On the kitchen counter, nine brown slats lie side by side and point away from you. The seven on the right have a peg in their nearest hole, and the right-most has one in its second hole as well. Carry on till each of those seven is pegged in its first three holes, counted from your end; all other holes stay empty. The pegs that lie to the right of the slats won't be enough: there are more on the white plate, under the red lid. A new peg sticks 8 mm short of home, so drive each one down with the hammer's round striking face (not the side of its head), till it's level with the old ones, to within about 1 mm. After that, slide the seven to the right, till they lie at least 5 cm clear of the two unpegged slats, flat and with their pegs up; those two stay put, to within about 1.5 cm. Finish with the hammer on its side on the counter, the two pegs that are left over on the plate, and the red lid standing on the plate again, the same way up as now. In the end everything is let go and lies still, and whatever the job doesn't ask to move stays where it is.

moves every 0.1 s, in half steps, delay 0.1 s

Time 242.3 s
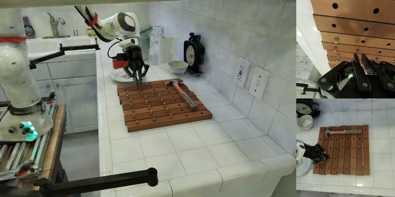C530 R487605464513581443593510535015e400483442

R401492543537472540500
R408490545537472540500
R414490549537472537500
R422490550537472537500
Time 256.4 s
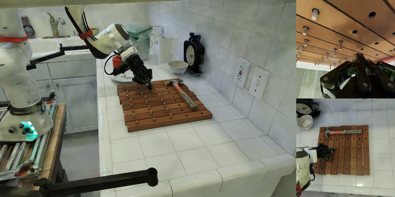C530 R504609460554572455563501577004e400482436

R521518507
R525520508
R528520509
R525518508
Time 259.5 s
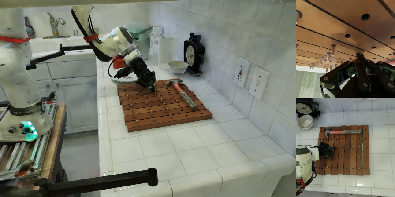C530 R508613461554572455564500577004e406484437

R503508503
R504508505
R504508502
R503506500
R503506500
R503506500
R501506502
R501506502
R501506502
R501506502
R501506502
R501506502
R503504500
hold
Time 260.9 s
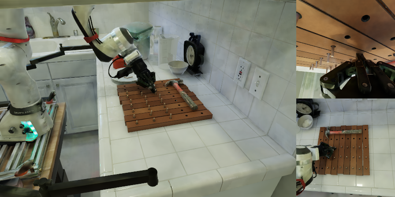C530 R508613461553572455564500577004e406484438

hold
hold
hold
hold
R500498500500500500514
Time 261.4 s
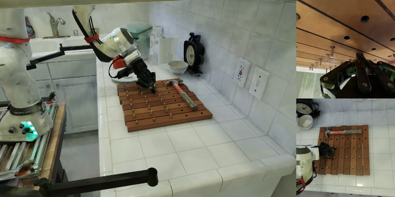C530 R508614461553572455564501577004e407485438

R500498500500500500511
R500498500500500500509
hold
R499486498
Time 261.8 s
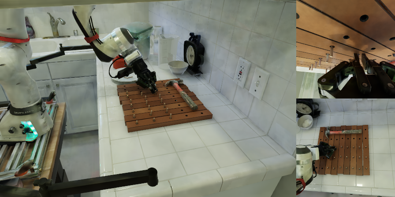C530 R509614461553572455564500577015e407485438

R499472498
R489446509507504505500
R480422516516508510500
R464432534528512516500
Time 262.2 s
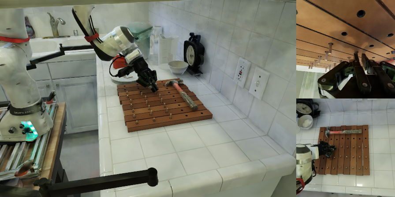C530 R509611461552573455565500576015e405484437

R452450552539512520500
R440474563544514523500
R433490564546516525500
R432496565546516525500
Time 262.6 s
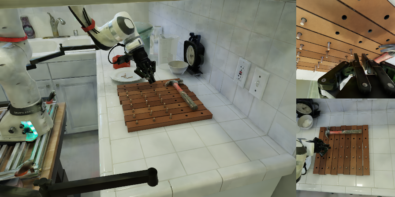C530 R506604468543582463570495571015e399481436

R430496566547516524500
R432494565547516524500
R433490564548518521500
R436488561548518521500
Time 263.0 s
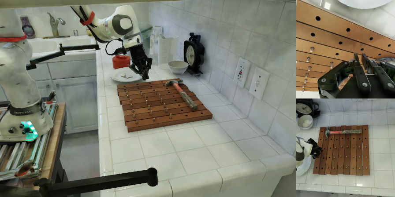C530 R496605480526595482579489561015e395480436

R436488561546518519500
R438488560546518519500
R439488562546520519500
R439488562546520519500
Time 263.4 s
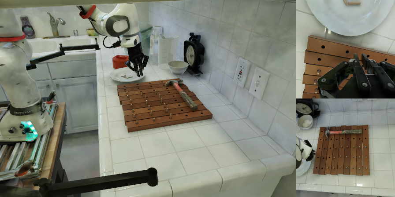C530 R488604490513599503586487550015e392479435

R440486563546520519500
R442486562543520519500
R442486562543522519500
R442488559543522519500
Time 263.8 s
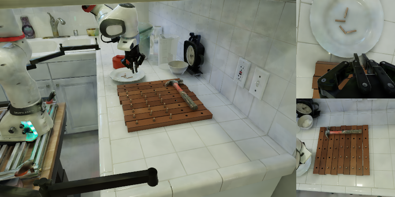C530 R481604500503597523591488539015e390479436

R440488559543522519500
R440488556545522521500
R440488556543522522500
R445502549543520522500
